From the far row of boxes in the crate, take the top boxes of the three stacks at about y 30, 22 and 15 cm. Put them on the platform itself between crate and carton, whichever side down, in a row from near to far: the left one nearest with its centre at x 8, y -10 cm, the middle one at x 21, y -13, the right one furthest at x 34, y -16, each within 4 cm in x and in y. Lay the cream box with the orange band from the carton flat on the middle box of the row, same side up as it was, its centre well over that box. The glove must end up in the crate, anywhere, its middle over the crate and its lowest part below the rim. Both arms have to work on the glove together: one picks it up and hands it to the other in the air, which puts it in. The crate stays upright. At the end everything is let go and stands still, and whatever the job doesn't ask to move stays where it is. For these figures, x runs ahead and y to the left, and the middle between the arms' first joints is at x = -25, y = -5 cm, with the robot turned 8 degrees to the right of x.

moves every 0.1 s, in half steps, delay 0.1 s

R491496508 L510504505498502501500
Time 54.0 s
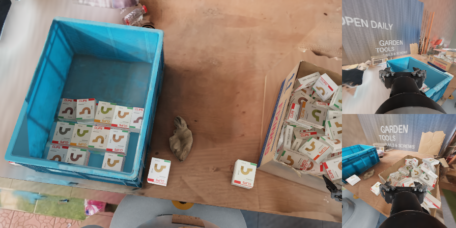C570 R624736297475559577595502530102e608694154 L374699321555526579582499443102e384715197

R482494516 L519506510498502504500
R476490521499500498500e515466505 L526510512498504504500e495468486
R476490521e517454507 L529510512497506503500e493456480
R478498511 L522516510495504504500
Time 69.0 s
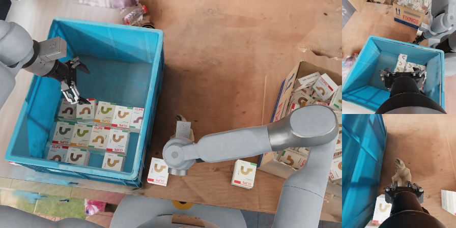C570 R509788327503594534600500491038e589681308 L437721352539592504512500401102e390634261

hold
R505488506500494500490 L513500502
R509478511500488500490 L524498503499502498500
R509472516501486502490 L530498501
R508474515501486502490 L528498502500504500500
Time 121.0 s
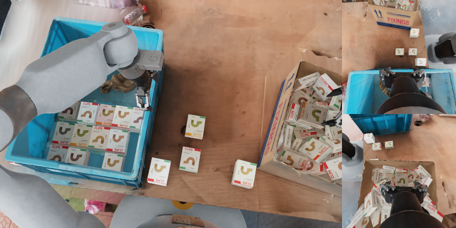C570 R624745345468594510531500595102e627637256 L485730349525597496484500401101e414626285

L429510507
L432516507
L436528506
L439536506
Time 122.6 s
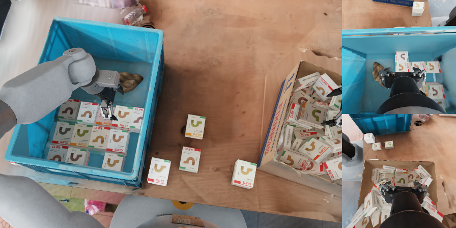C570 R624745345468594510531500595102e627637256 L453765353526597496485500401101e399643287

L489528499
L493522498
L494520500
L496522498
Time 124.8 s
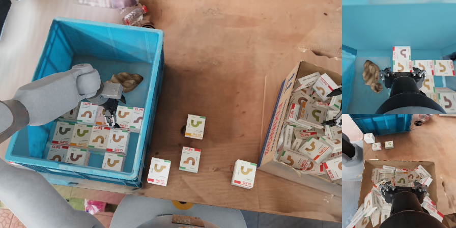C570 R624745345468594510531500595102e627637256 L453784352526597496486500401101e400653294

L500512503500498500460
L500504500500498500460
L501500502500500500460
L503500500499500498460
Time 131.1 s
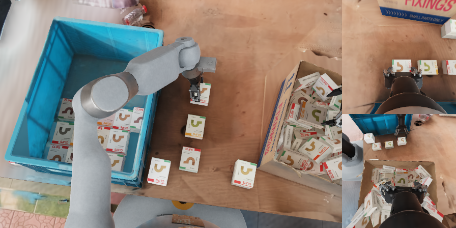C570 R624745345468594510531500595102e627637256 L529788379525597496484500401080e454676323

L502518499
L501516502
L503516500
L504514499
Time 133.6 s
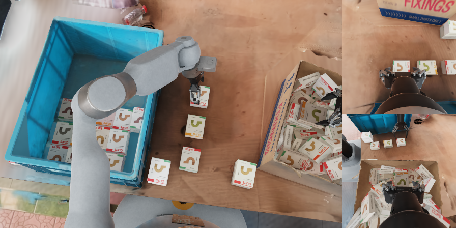C570 R622750345469594511532500595090e627638258 L529786378525597495483499401101e452676323

R496514501 L500464500
R494514500 L500464500e483488499
R494514500 L500466497e482490497
R496514501 L503466497
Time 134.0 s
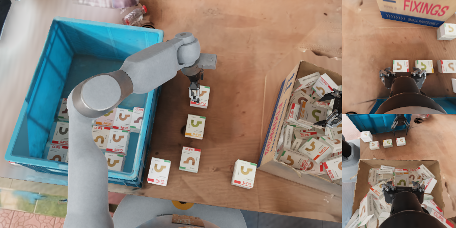C570 R622752346469594511532499595090e627638259 L528781378525597495483499401101e450674322

R496514501 L503466497
R496510501 L500476500
R497508500 L500476497
R497508500 L499472496
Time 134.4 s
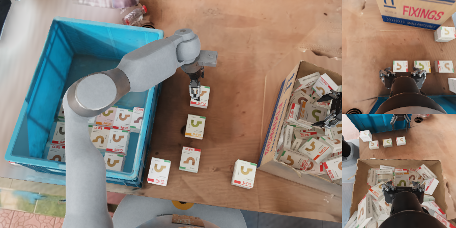C570 R621755346469594511533500595090e627639260 L528775377525597495483499401101e448671322

R497508500 L499464498
R497508500 L497464497
R497508500 L497466497
R497510500 L499466496
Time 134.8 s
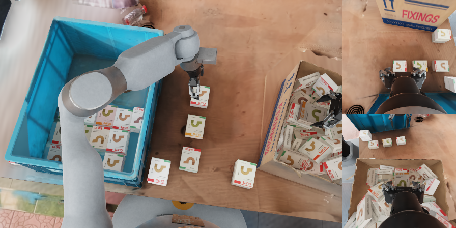C570 R621756346469594511533500595090e627640260 L527770377525597495483499401101e447668321

R497510500 L499466496
R497506500 L500474497
R498506501 L497476497
R498506501 L493472495
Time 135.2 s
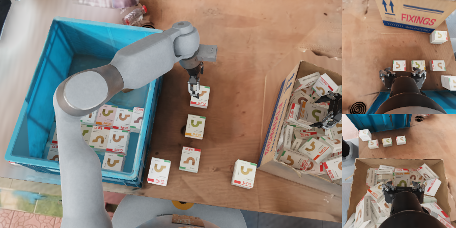C570 R621757346469594511533500595090e627640260 L526765376525597495483499401101e445664320

R500508500 L492466497
R498506501 L495466497e494468490
R498506501 L495468494e494468490
R498508501 L487470498
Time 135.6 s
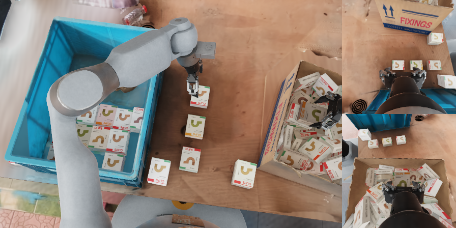C570 R621758346469594511533500595090e627641261 L525759375526596495483499401101e443660319

R500508500 L490470495
R500504500 L493480498
R500502500500500500460 L492482497
R500502500500500500460 L486478493
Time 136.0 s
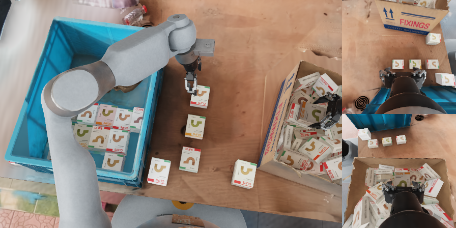C570 R620759346469594511532500595085e627641261 L523755374526597495483499401101e442656317

R500502500500500500460 L482472495e488468486
R500502500500500500460 L482472495e490466485
R500502500500500500460 L480474496
R500502500500500500460 L482474495
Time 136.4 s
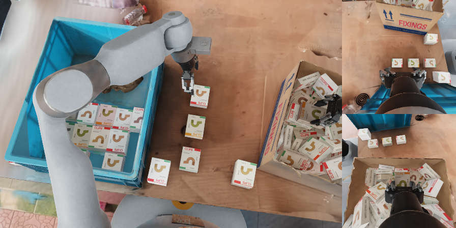C570 R621759346469594511532500595063e627641261 L520750373526596495483499401101e440652315

R500502500500500500460 L483474493
L489482496
L489482496
L482480495e492472485
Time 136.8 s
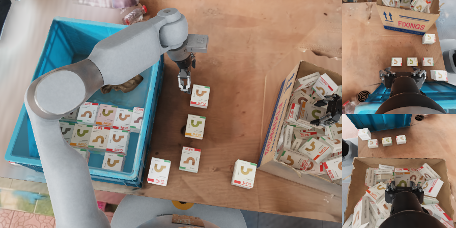C570 R621759346469594511532500595063e627641261 L518746372526596495483499401101e437649313

L478476496e491468481
L476476497
L479476494
L481476493
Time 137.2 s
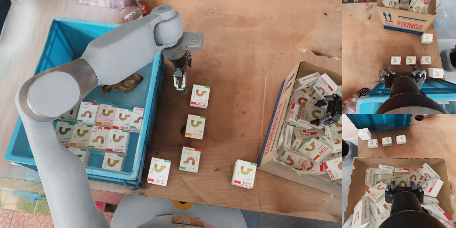C570 R621759346469594511532500595063e627641261 L513742370526596495483499401101e435644310

L481476493
L486484496
L486484496e498476486
L482482495e497472481
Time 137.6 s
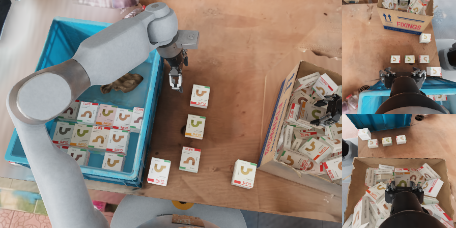C570 R621759346469594511532500595063e627641261 L510738369526596495483499401101e432642308

L479476497
L481476493
L481476493
L479476494
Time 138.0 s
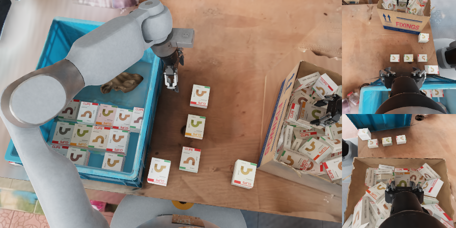C570 R621759346469594511532500595063e627641261 L507734368526596495483499401101e431638305

L479478494
L486484496e500478484
R500498500 L488484495e501476483
R500494500 L480480496
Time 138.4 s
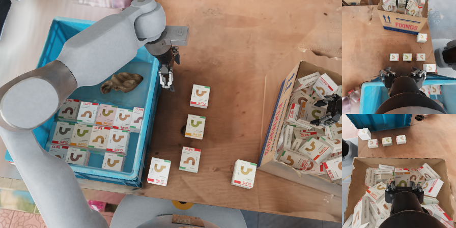C570 R621759346469594511532500595063e627641261 L503731367526596495483499401101e429635302

R500492500 L481476493
R500488500 L479476494
R500488500 L482478495
R500488500 L482480495
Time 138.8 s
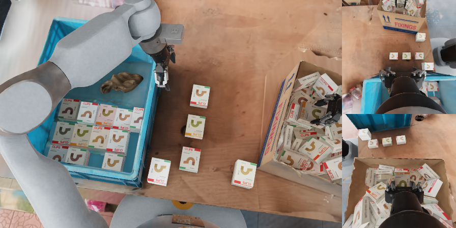C570 R620758346469594511532499595063e627641261 L499727366526597495483499401101e427632300

R500488500 L483482496e497480481
R500488500 L485482495e500478482
R500492500e505504493 L490488498
R500482500e505500490 L490486495
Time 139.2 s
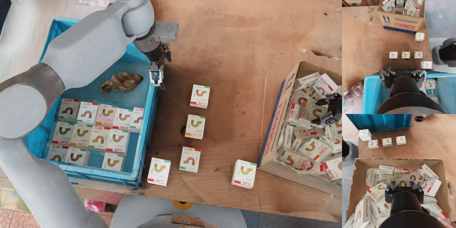C570 R621757346469594511532500595063e627640260 L496723365526596495483499401101e426630297

R498472501 L483482493
R498466501 L479476494
R500466503 L479476494
R500466500 L481476493
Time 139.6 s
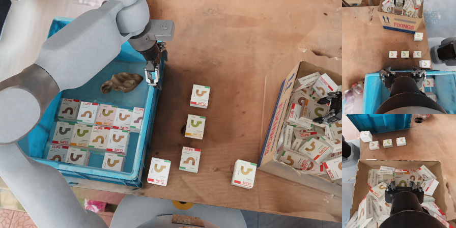C570 R620753346469594511532500595063e628639259 L493720364526597495483499401101e424628294

R501466502 L482478495e496482480
R501478502 L489486496e501486486
R501488502 L494494500
R500494500
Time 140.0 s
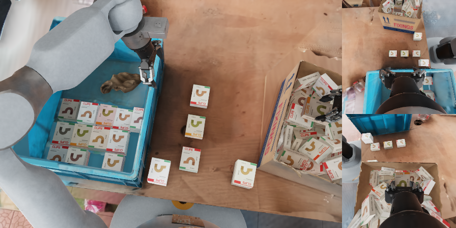C570 R620749346468594511532500595063e627638257 L490717363526596495484499401101e423626292

R500496500
R500496500
R500496500
R500496500
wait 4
R494490500
R487480501
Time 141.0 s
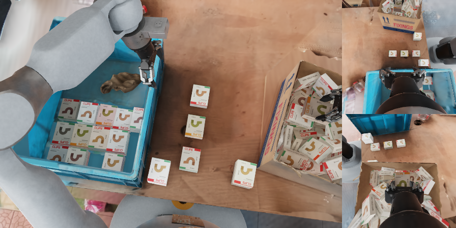C570 R620748346469594511533500595063e627637257 L490717363526596495483499401101e423626292

R482474500
R482474500
R482474500
R483476499
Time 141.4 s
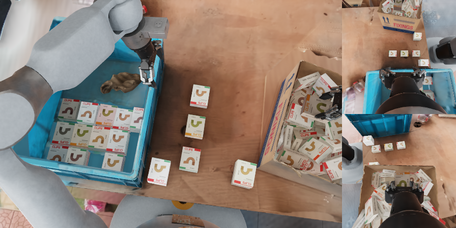C570 R617743346469594511533500594063e626635256 L490717363526596495483499401101e423626292

R479478500
R476480500
R473480500
R474480501500496500490
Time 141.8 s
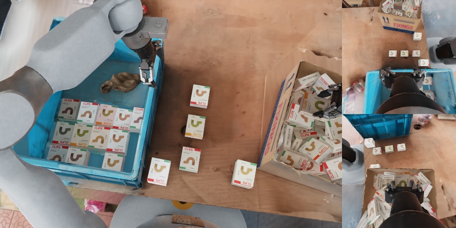C570 R614739346469594511533500594063e625633254 L490717363526596495483499401101e423626292

R474478501
R474478501
R480484499
R479490500500496500490
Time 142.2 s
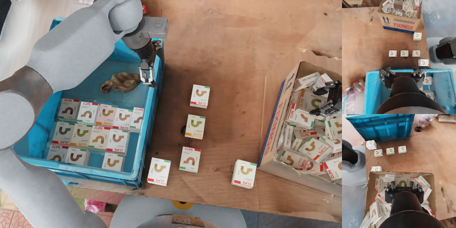C570 R610735346469594511532500595063e623630254 L490717363526596495483499401101e423626292

R473492500
R466492501
R466492501501496502490
R472492501e502500499
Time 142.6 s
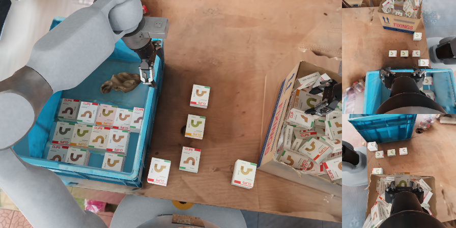C570 R605733346469594510530500595063e622629254 L490717363526596495483499401101e423626292

R473496502500496500490
R469498501500496500490
R467500499500494500490
R467500499
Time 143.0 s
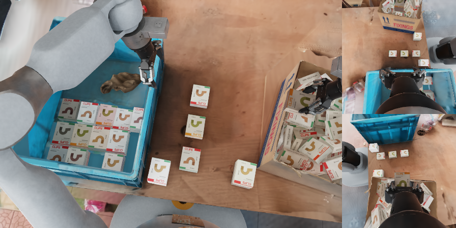C570 R599732346468594509528500596063e621628254 L490717363526596495483499401101e423626292

R470500502501496502490
R469502501
R469502501500496500490
R467502499500494500490
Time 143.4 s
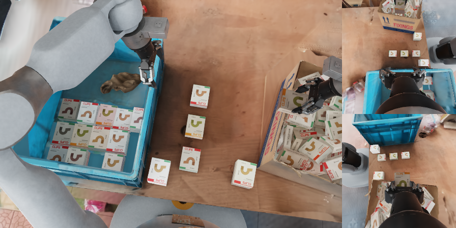C570 R594732346468594508526500597063e620627255 L490717363526596495483499401101e423626292

R466502501
R470502499500496500490
R470504499
R469506501500496500490e502506506
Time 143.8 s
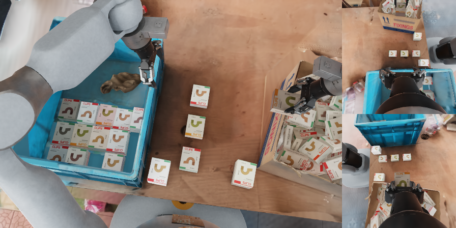C570 R588732346468594508523500597063e619626256 L490717363526596495483499401101e423626292

R467506499e504508507
R466506501501494502490
R470506499
R470508499
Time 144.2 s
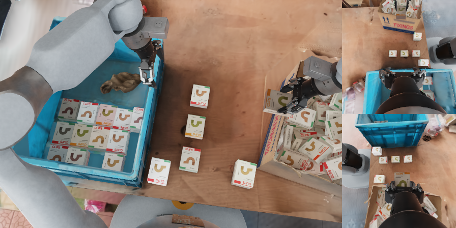C570 R582733346468594507521500598063e619627257 L490717363526596495483499401101e423626292

R469508498500496500490
R469510498
R467510499
R470510499
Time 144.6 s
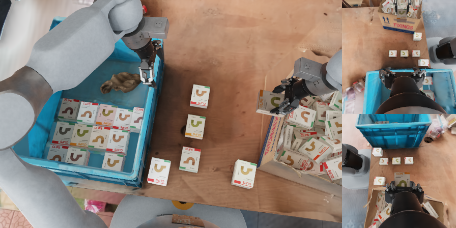C570 R577734346468594507519500598063e617626259 L490717363526596495483499401101e423626292

R472512498500496500490
R472514498
R470516499
R469516498
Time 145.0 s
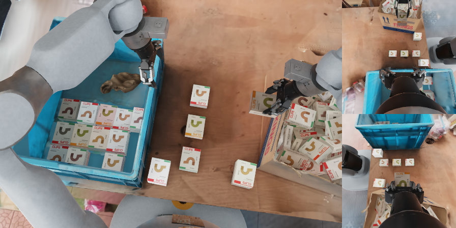C570 R572737346468594506518500598063e616626261 L490717363526596495483499401101e423626292

R472514498498496501490
R473514497
R474516501
R473518500e502512511
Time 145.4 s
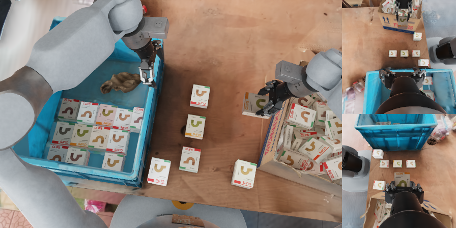C570 R566740346467594505517500599063e615627264 L490717363526596495483499401101e423626292

R472520498e503512513
R473516497
R476518497
R475520498
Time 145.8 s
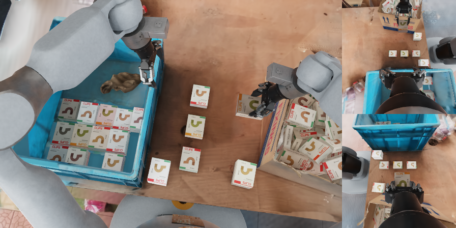C570 R562742346467594505517500599063e614628266 L490717363526596495483499401101e423626292

R473522497
R473522497
R477520499
R477520499
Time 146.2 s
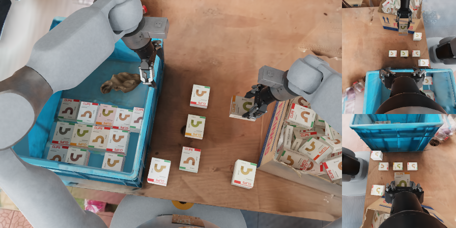C570 R557746346467594505516500599063e613629269 L490717363526596495483499401101e423626292

R475520498
R473520497
R475522498
R477520499
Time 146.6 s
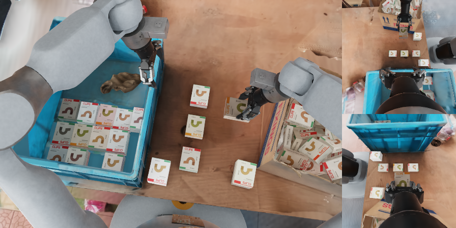C570 R553750346467594505516500599063e612630272 L490717363526596495483499401101e423626292

R476520497
R476520497
R475522496
R473522497
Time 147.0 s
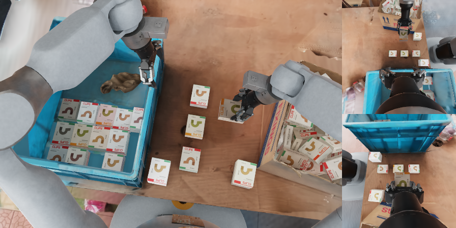C570 R549753346467594505516500599063e610631275 L490717363526596495483499401101e423626292

R476520497
R477520499e500516516
R476520497e500518516
R473520497
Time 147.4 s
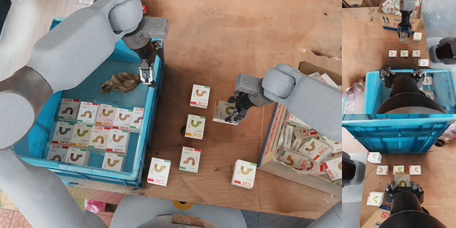C570 R545757346467594505516500599063e609633278 L490717363526596495483499401101e423626292

R473522497
R476520497
R476520497
R476520500
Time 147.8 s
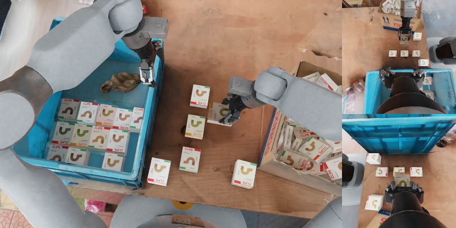C570 R540761346467594505516500599063e607635282 L490717363526596495483499401101e423626292

R475522498
R475522498
R477518499
R477518499
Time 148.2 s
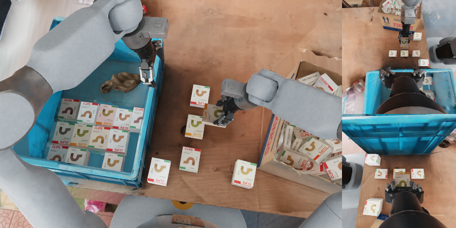C570 R536765346467594505516500599063e605637285 L490717363526596495483499401101e423626292

R476520500
R476520500
R476520500
R479518500
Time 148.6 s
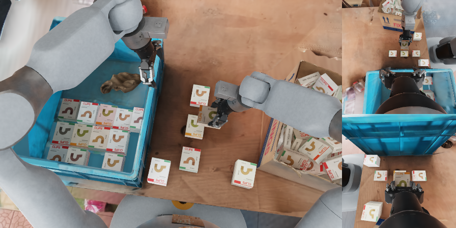C570 R531769346467594505516500599063e603639288 L490717363526596495483499401101e423626292

R479520500
R479522500
R477524499
R477524499
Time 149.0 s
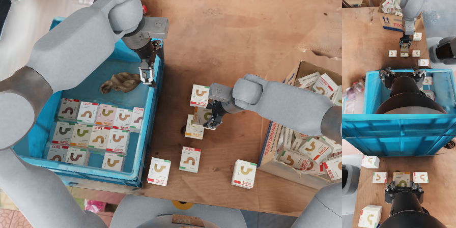C570 R528773346467594505516500599063e601641291 L490717363526596495483499401101e423626292

R479520500
R484522500
R487524501
R487524501
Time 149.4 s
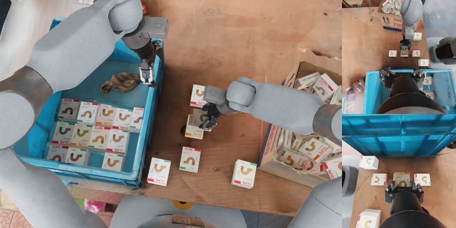C570 R525777346467594505516500599063e598644294 L490717363526596495483499401101e423626292

R486520499
R489518499
R489516499
R490514501
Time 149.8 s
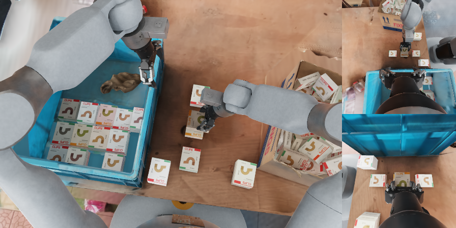C570 R523781346467594505516500599063e597647296 L490717363526596495483499401101e423626292

R493512501
R496512501
R496512501
R496512501
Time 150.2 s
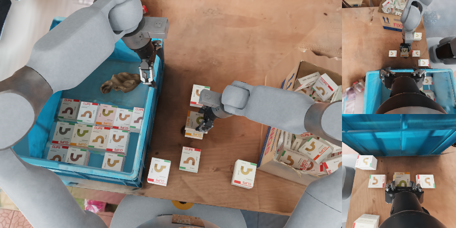C570 R522783346467594505516501599063e596648297 L490717363526596495483499401101e423626292

R497512500
R498512501
R498512501
R498510501
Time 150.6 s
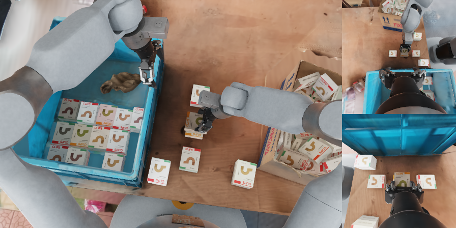C570 R522785346467594505516501599063e596650298 L490717363526596495483499401101e423626292

R497510500
R498512501
R500512500e508516503
R500512500e508516503
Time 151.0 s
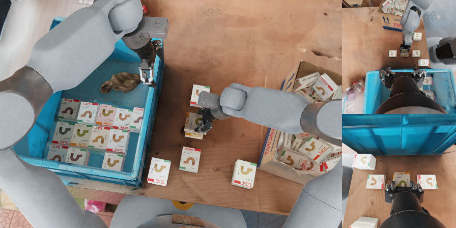C570 R522787346467594505516500599063e596651299 L490717363526596495483499401101e423626292

R496510501
R497506503
R498502501500500500527
R497500500501498502528
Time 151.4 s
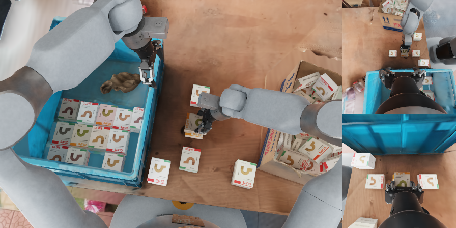C570 R522789346467594505516501599065e596653300 L490717363526596495483499401101e423626292

R497500500501498502524
R499500498500500500508
hold
hold
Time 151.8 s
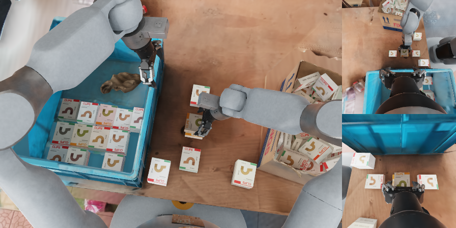C570 R521789346467594505516500599090e596653299 L490717363526596495483499401101e423626292

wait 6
R500490500
R500478500
R501468502
R501466502
